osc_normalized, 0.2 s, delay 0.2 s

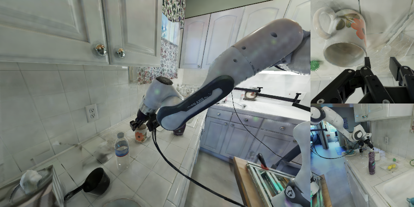R 744 37 134, 51 -11 -85, 21 98 0, 37. Camera 433 445 471, 40 -85 -34, -90 -43 3

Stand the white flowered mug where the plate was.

[-0.011, -0.021, -0.007, 0.000, 0.000, 0.000, 0.16]
